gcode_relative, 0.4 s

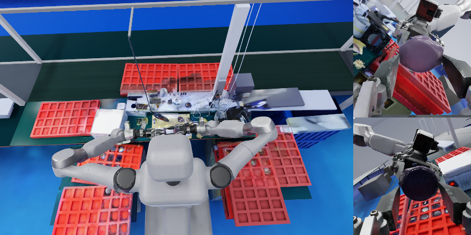R 340 38 419, -6 100 1, 94 6 -34, 51. L 339 68 419, 6 -100 -2, -70 -6 71, 53. Camera -148 -28 1544, 46 0 -89, -3 -100 -2

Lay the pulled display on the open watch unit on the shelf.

T1 G91 G1 X1.2 Y-1.7 Z0.0 A0.0 B0.0 C0.0 S29.4
T2 G91 G1 X-0.3 Y-0.3 Z0.0 A0.0 B0.0 C0.0 S29.0
